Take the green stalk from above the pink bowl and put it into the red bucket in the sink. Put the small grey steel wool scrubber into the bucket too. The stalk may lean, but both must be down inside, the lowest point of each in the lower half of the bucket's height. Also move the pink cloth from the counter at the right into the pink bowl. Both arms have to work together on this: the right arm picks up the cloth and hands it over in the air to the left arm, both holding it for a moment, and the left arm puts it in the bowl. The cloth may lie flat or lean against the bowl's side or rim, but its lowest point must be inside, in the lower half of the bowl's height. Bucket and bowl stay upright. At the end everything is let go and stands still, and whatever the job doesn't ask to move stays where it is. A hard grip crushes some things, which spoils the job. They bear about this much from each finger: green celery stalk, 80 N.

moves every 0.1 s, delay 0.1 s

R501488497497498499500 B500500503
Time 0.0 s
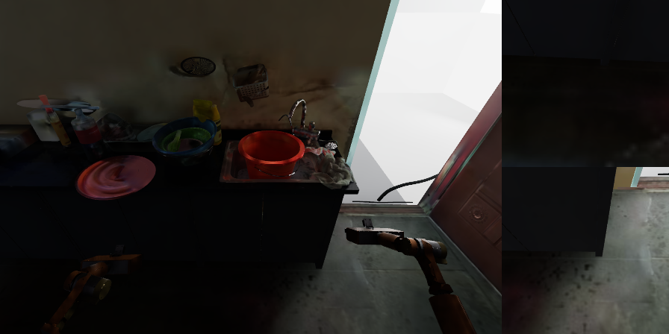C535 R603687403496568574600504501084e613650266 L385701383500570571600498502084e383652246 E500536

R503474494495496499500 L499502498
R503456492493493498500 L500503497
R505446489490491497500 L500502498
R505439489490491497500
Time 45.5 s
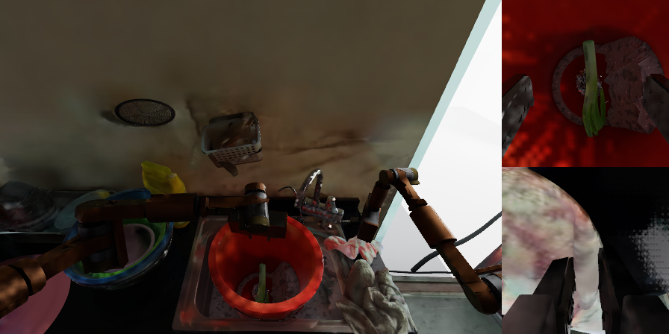C536 R599686397500600500547500588009e622629317 L503658376506595532599499484049e416596339 E500536

R497486494
R497486494
R497486495
R497486495
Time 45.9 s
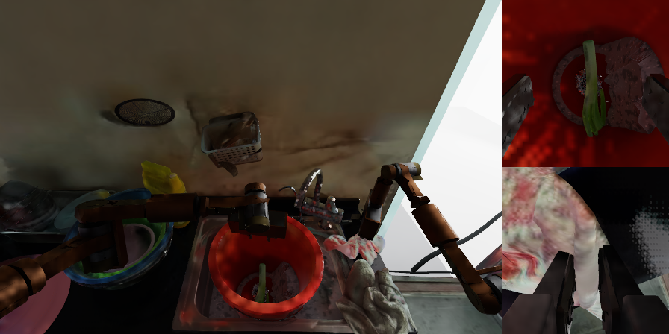C536 R597679394500600500547500588009e622629317 L503658376506595532599499484049e416596339 E500536

R499492497
hold
hold
hold
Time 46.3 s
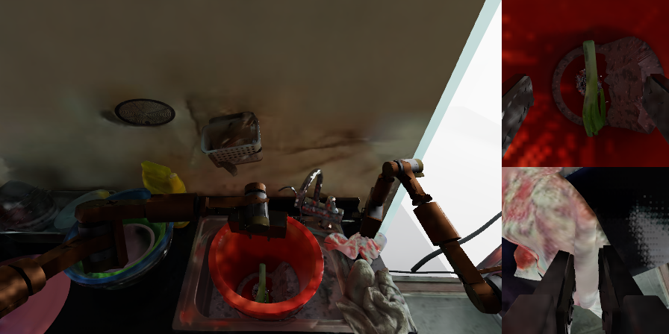C536 R597677393500600500547500588009e622629317 L503658376506595532599499484049e416596339 E500536

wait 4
R500502499
hold
hold
R499492498 L499498498501503499500
R499482496 L499496497502506497500
R500477495 L498492496504510495500
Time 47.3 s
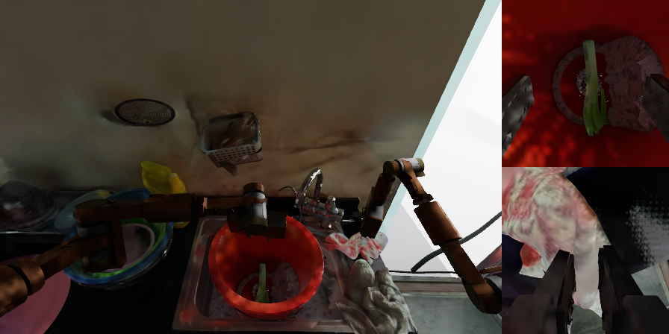C536 R597674392500600499547500588009e623628317 L503657375509594533598498481049e412597340 E500536

R500475495 L498488494505513494500
R499474495 L497485492506515493500
R498474494 L498484491507517492500
R498475492 L497484491507517492500
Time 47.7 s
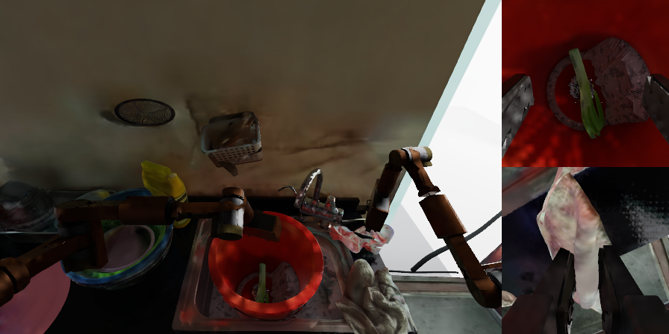C536 R597664390500600499548500588009e624627319 L502652372524590537592491461049e402598341 E500536

R497476490 L497484491507517492500
R495476487500499502493 L497483491507517492500
R493476485500498503493 L497483491507517492500
R490476479501495504493 L497484491507517492500
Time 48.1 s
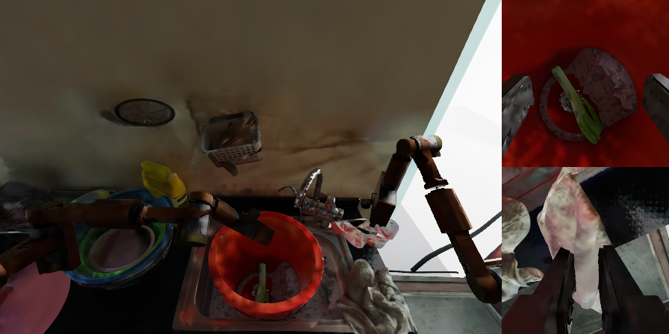C536 R595652384498600499546501589009e624626319 L502643367547580537575487435049e385599340 E500536

R487475473502493506493 L496484491507517492500
R484475468502493508493 L496483490507518491500
R483477464502492508493 L497483491506518491500
R477479465502491508493 L497484491506517492500
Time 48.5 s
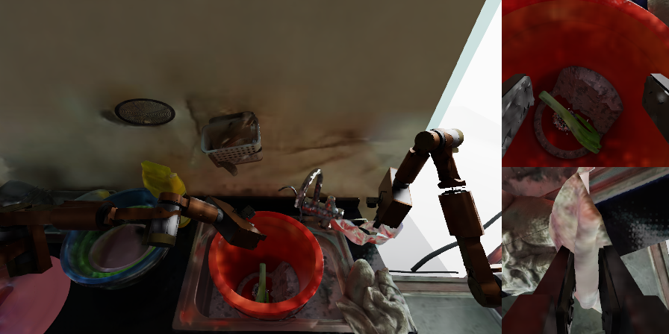C536 R588640371488599502536503593009e623628317 L501635363566570529552487416049e370598338 E500536

R472479468502491509493 L497483491507517492500
R465481474502491509493 L497483490507517492500
R461483478502491509493 L496483490507517492500e475489497
R457486483502491508493 L496483490506517492500e478485499
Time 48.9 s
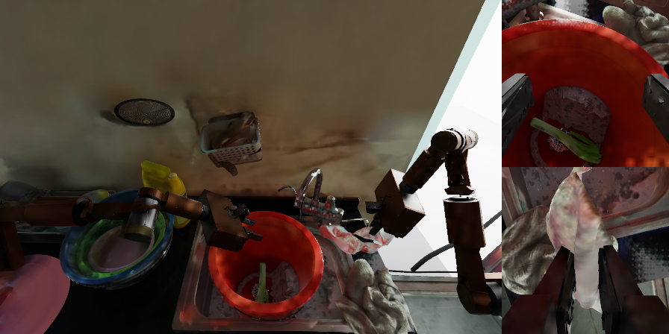C536 R575633359475597502523504597009e615631315 L500628358579558517526492404049e359593337 E500536

R454488487502492508493 L497482491506516492500
R452491491502493508493 L498485494505513493500
R452492494502493507493e477500503 L498488495504511494500
R454493496501493507493e480499503 L498492496503508496500
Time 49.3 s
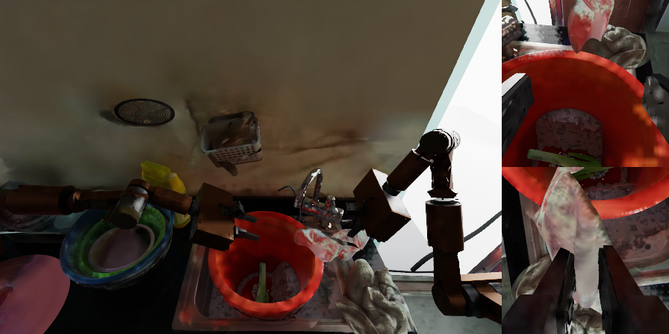C536 R555628355464593502513503599008e603632316 L500622354587549502503499400049e353585338 E500536

R456494498502492507493 L499494498502505498500
R461496498502493506493 L500498499
R467496497501495505493 L500499501
R475497498500496503493
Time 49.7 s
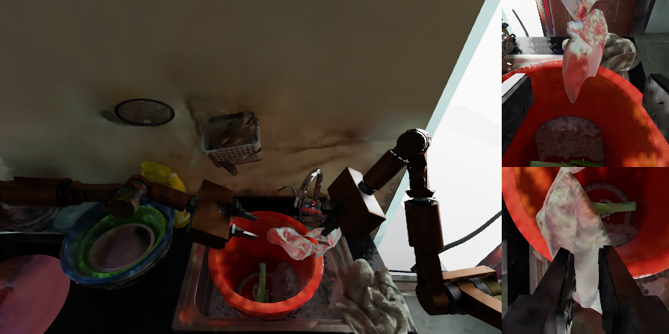C536 R541626355456590501504501600009e596631316 L499620353588547499499501400049e352582339 E500536

R481498499500497503493
R490499500 Le499506498
R497501499 Le499506498
hold
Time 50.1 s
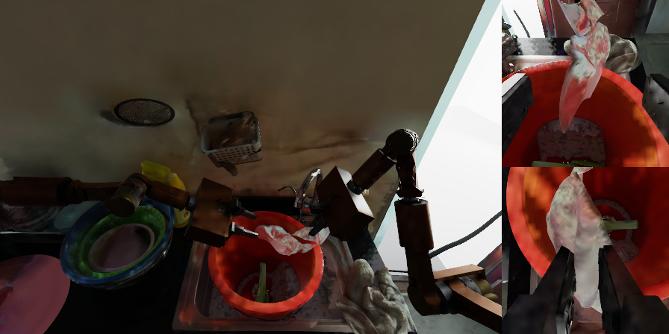C536 R534625354453588499501501600009e592631316 L499619354589546500499501400049e352582338 E500536

hold
hold
hold
hold
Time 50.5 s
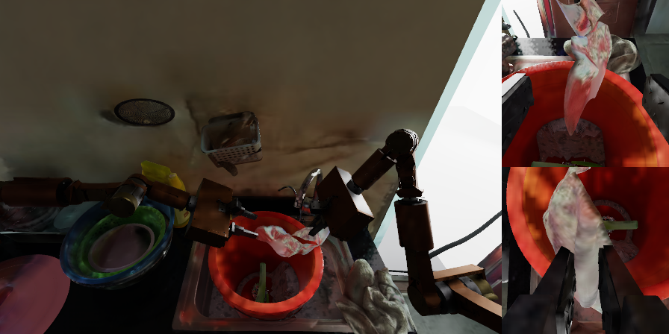C536 R534625354453588499501501600009e592631316 L499619354588547500499501400049e352582338 E500536

hold
hold
hold
hold
